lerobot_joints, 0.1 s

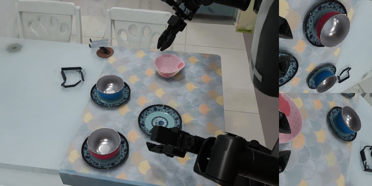R joints 6 -43 -14 -109 -31 59 45, 430 -335 102, 47 54 -69, 47 -82 -32, 32. L joints 15 25 24 -126 73 69 6, 407 226 130, 64 -49 -59, -15 -83 53, 31. Camera 343 879 995, 11 -70 -70, -99 -15 0
{"right_j1.pos": 6.2, "right_j2.pos": -43.5, "right_j3.pos": -13.6, "right_j4.pos": -108.9, "right_j5.pos": -31.5, "right_j6.pos": 59.3, "right_j7.pos": 45.0, "right_grip.pos": 34, "left_j1.pos": 15.3, "left_j2.pos": 25.0, "left_j3.pos": 23.5, "left_j4.pos": -125.7, "left_j5.pos": 72.6, "left_j6.pos": 69.2, "left_j7.pos": 6.2, "left_grip.pos": 33}

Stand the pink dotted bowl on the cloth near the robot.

{"right_j1.pos": 6.6, "right_j2.pos": -42.6, "right_j3.pos": -12.7, "right_j4.pos": -108.1, "right_j5.pos": -30.7, "right_j6.pos": 57.8, "right_j7.pos": 44.7, "right_grip.pos": 35, "left_j1.pos": 15.3, "left_j2.pos": 25.0, "left_j3.pos": 23.5, "left_j4.pos": -125.7, "left_j5.pos": 72.6, "left_j6.pos": 69.2, "left_j7.pos": 6.2, "left_grip.pos": 35}
